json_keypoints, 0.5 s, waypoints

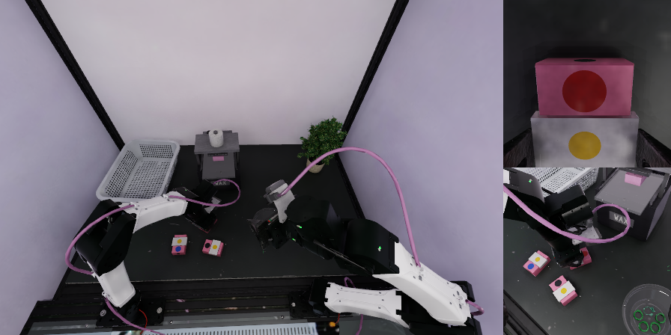R 152 -110 360, 64 56 -53, 61 -79 -9, 91. L 295 97 29, 16 -10 -98, -53 -85 0, 56. Camera -113 -54 847, 65 -4 -76, -4 -100 2
{"right": {"points": [75.4, -177.0, 423.5, 118.5, -66.1, 365.5, 186.3, -153.9, 355.2]}, "left": {"points": [276.1, 109.2, 147.0, 275.0, 64.9, 29.1, 315.6, 129.6, 29.2]}}

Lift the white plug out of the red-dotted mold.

{"right": {"points": [75.4, -177.0, 423.6, 118.5, -66.1, 365.6, 186.4, -153.9, 355.4]}, "left": {"points": [276.0, 109.4, 147.0, 278.4, 70.3, 29.2, 312.2, 124.2, 29.1]}}
